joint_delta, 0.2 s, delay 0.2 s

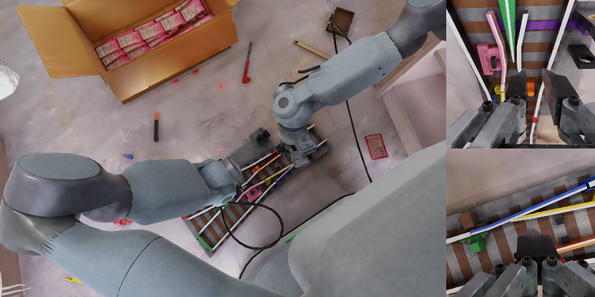R joints -3 60 -86 93 -23 6 -59, 220 -106 72, -26 -2 -96, 19 98 -7, 0. L joints -17 -60 116 -107 114 -24 12, 253 90 102, 1 -24 -97, 100 5 0, 16. Camera 151 199 1089, 21 -14 -97, -55 -84 0

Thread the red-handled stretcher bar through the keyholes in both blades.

R521493486526443527512500 L500500500500500500500501
